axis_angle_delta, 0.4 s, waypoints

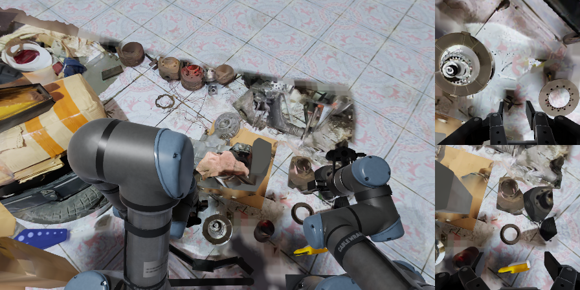R 337 -362 311, 21 0 -98, 0 -100 0, 88. L 312 98 100, 0 0 -100, -8 100 0, 36. Camera -16 -6 1248, 48 1 -88, 2 -100 1

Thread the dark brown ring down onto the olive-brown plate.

right position: -2.4 -0.1 -16.7; rotation: 0.01 1.00 0.06 7.3
left position: 2.3 8.1 -3.3; rotation: 0.00 -0.01 1.00 3.4; gripper: 3.5
